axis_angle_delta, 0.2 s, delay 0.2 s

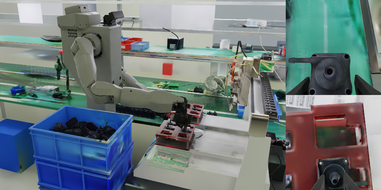R 702 -283 292, 4 50 -87, 100 -6 1, 22. L 411 343 48, 69 -2 -73, -3 -100 0, 55. Camera 972 -1714 1017, -33 88 -34, 94 35 0

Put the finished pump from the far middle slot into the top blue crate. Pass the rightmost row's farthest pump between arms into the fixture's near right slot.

right position: 0.0 0.0 0.0; rotation: -0.01 -0.98 0.21 0.2; gripper: 0.0
left position: 0.1 0.0 -0.1; gripper: 5.4
